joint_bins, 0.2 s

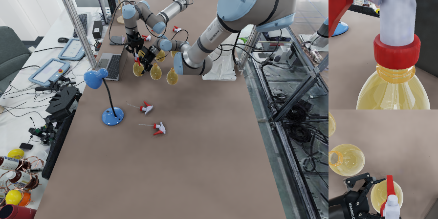R joints 41 -15 54 -91 117 -60, 614 65 183, 0 0 -100, 87 49 0, 17. L joints -24 -158 -47 -85 -56 -118, 612 65 27, 62 54 -57, 66 -75 -1, 81. Camera 368 1117 1009, 3 -58 -82, -100 -3 -1

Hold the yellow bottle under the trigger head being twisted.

128 129 127 127 128 198 0 128 128 128 128 128 128 175
